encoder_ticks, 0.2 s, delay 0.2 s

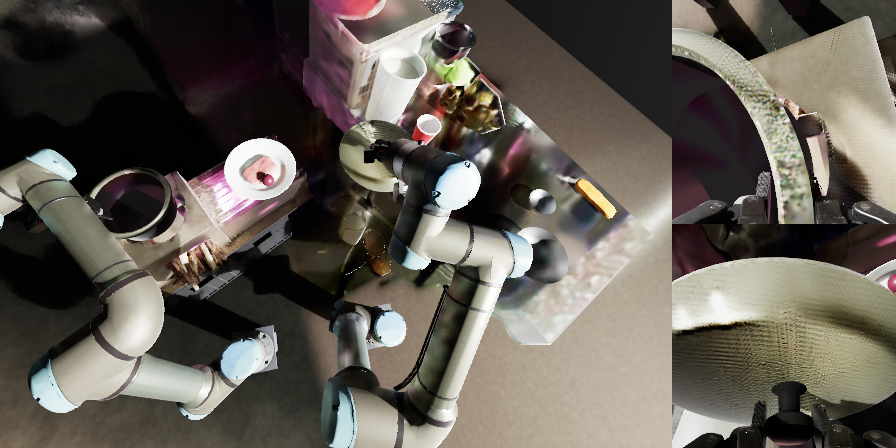R joints 67 -116 84 -101 -75 -16, 440 -212 643, 71 0 -70, 0 100 0, 35. L joints 122 -65 56 -67 -110 22, 484 607 349, -1 -40 -91, -24 89 -39, 26. Camera 75 16 1185, 32 -14 -94, -17 -98 9
2815,725,3001,900,1198,1872,35,3438,1303,2688,1283,797,2293,26

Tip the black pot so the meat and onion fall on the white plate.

2815,725,3001,900,1198,1872,0,3437,1301,2700,1273,797,2292,0
